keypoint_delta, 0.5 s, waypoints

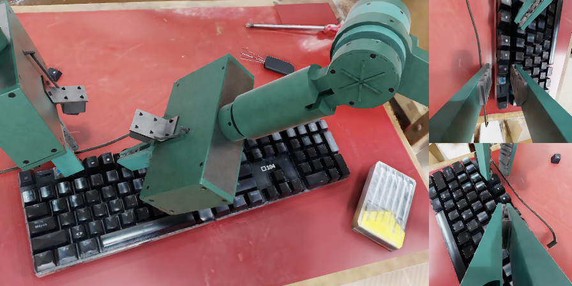R -13 455 222, -57 82 11, 19 0 98, 0. L -90 460 222, 34 93 -16, 34 -28 -90, 26. Camera 509, 17 86 48, 98 -19 0

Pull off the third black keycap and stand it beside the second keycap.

R501501500501501500501501500 L500506496498500505502498497
